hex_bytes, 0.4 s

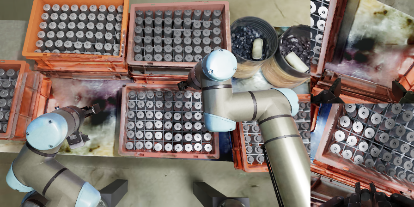R 118 766 254, -8 98 18, -92 -1 -39, 17. L -281 749 143, -11 94 33, -95 0 -31, 88. Camera 1013, -2 97 22, 100 2 0

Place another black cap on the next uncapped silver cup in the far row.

8FB8B5CCB80C80384BFF8800800800800800800016
